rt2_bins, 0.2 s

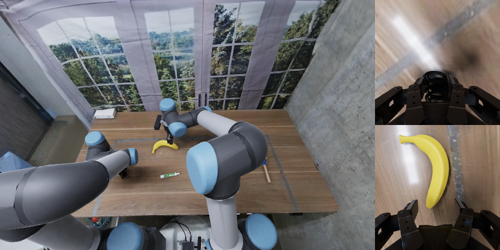R 524 90 92, 0 0 -100, 98 -18 0, 58. L 387 424 35, 0 0 -100, 78 -62 0, 34. Camera -79 24 956, 63 -3 -78, -6 -100 -1

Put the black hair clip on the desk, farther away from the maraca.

0 137 154 127 128 128 145 81 128 127 124 128 129 128 83
